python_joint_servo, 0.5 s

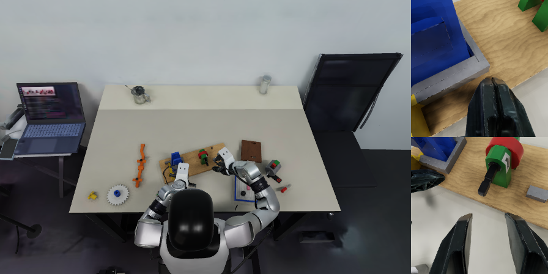R joints -47 -50 22 -3 62 64 16, 335 -90 96, 42 59 -69, 69 -70 -18, 29. L joints -27 17 -26 -12 -50 52 42, 333 46 24, 76 -18 -62, -22 -98 2, 0. Camera -180 -18 1068, 57 -2 -82, 0 -100 2
right.servo_j([-0.819, -0.881, 0.390, -0.054, 1.085, 1.118, 0.273])
right.gripper.move(0.029)
left.servo_j([-0.465, 0.294, -0.457, -0.214, -0.879, 0.907, 0.738])
left.gripper.move(0.000)

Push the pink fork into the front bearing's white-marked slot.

right.servo_j([-0.908, -1.066, 0.662, 0.027, 0.712, 0.732, 0.819])
right.gripper.move(0.030)
left.servo_j([-0.453, 0.299, -0.465, -0.204, -0.888, 0.935, 0.746])
